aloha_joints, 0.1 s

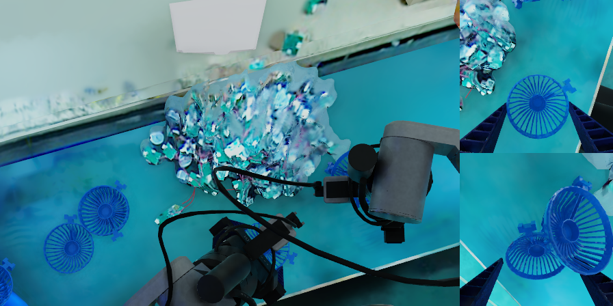R joints -32 -62 52 -119 -50 89 -102, 243 -288 37, -3 -11 -99, 96 -29 0, 103. L joints -16 21 -53 -120 19 77 92, 217 -57 39, 19 -47 -86, -92 -38 1, 87. Camera 193 9 1024, 20 -6 -98, -28 -96 0
[-0.287, 0.375, -0.929, -2.098, 0.323, 1.346, 1.612, 0.84, -0.565, -1.083, 0.915, -2.079, -0.872, 1.550, -1.788, 1.00]

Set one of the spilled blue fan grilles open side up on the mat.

[-0.289, 0.369, -0.934, -2.096, 0.314, 1.356, 1.610, 1.00, -0.559, -1.082, 0.919, -2.081, -0.864, 1.546, -1.786, 0.70]
